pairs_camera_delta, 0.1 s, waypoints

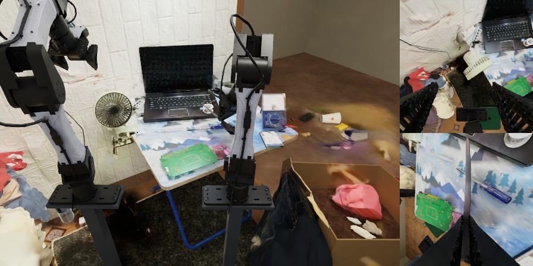R 83 -59 979, -45 70 56, 72 -8 69, 11. L -385 -216 827, 0 44 90, 100 1 -1, 94. Camera 625, 0 -81 -59

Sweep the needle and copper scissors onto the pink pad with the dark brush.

R: position x=+40 y=-1 z=+36 rotation rx=-1.9 ry=+22.9 rz=+4.4 grip=-11 | L: position x=+0 y=+0 z=+0
